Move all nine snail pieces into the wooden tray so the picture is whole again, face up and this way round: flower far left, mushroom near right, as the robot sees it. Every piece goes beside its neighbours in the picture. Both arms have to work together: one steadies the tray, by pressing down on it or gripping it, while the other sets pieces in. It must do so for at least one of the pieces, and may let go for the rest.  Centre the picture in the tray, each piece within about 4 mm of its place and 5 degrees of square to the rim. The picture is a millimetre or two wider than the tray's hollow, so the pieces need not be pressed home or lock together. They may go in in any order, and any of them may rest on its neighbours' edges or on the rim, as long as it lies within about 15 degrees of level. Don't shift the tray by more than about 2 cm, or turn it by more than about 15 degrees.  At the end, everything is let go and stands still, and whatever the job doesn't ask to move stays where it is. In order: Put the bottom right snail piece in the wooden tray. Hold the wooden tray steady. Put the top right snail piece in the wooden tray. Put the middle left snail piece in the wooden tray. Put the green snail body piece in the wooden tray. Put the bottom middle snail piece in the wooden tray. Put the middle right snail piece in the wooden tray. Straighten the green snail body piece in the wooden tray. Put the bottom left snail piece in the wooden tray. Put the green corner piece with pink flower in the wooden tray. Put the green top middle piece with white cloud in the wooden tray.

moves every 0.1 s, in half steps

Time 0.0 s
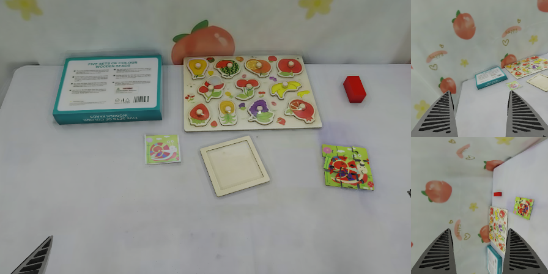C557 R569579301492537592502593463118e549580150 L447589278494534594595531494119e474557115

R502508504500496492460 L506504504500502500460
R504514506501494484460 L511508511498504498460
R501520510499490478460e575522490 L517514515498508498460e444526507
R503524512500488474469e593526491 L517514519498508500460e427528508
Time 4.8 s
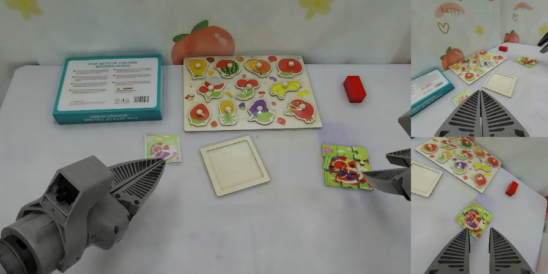C557 R581626319496588547580475554043e632555225 L489623317552548571577510437000e437592174

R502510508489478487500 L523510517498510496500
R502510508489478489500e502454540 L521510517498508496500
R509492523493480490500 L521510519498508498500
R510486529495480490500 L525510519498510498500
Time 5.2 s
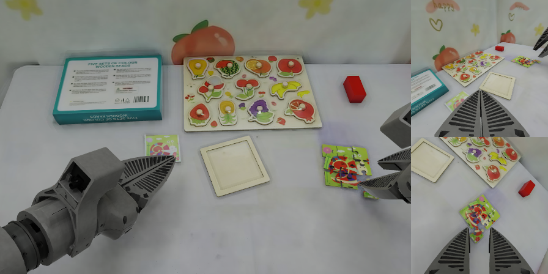C557 R581631318496593537568475569043e631550232 L493626320557549567573508432000e436593180

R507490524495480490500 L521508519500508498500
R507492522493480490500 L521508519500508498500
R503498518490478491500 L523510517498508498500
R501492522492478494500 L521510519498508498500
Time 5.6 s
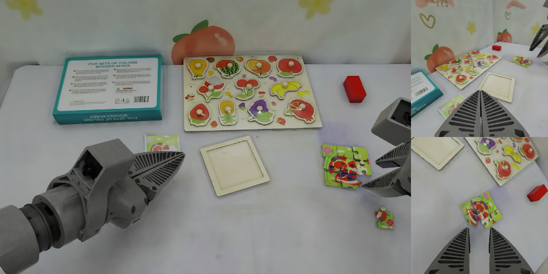C557 R582634319498596529554477581043e630543238 L497629324560549563570506429000e435592186

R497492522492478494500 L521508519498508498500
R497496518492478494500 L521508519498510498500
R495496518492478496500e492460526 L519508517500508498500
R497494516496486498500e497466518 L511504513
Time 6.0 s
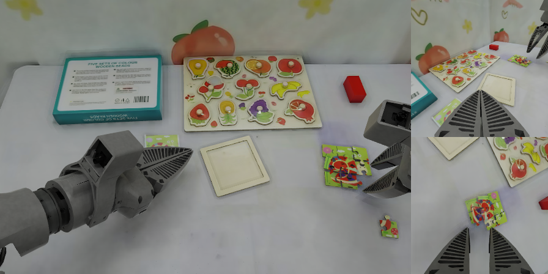C557 R582636319498598521541481589043e629538242 L500632327564549560566504425000e434592192

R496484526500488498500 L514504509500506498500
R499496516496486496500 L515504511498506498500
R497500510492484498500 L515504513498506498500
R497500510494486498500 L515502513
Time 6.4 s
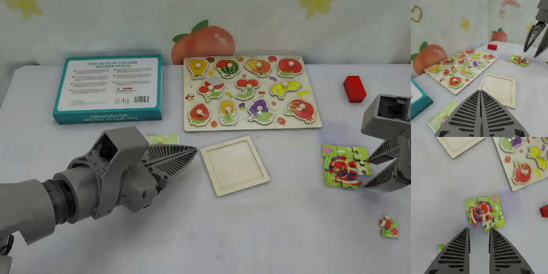C557 R582636321499599517532484593043e628534245 L502633329566549557564503423000e434591196

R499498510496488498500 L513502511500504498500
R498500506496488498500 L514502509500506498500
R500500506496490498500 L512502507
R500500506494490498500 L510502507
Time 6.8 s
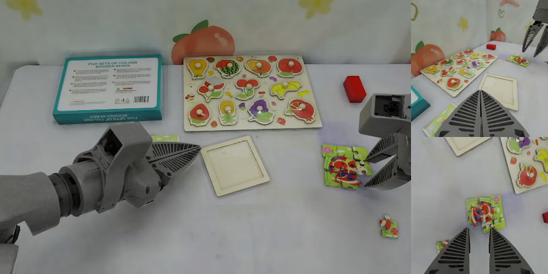C557 R582636321499599513525487596043e627532247 L504634330567549555562502422000e434591199

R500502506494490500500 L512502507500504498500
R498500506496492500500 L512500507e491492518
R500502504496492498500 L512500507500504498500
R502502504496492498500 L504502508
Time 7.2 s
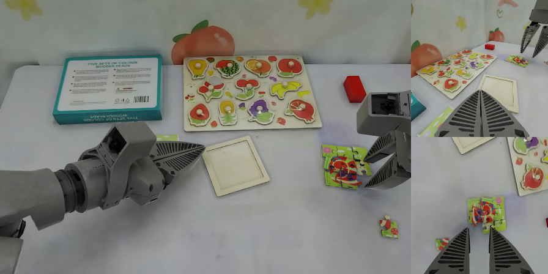C557 R582637322499600510519491598043e625531248 L505635331569549554561501421000e433590201

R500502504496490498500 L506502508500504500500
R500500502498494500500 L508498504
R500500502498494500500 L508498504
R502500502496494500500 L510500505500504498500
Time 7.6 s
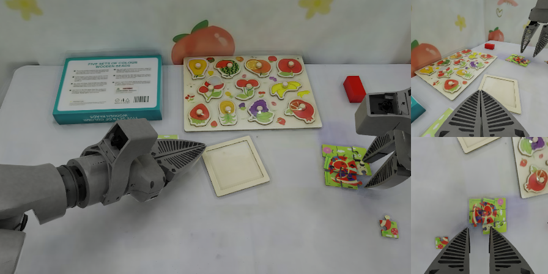C557 R582637322499600508515492599043e625531249 L506636332569549553560501420000e433589203

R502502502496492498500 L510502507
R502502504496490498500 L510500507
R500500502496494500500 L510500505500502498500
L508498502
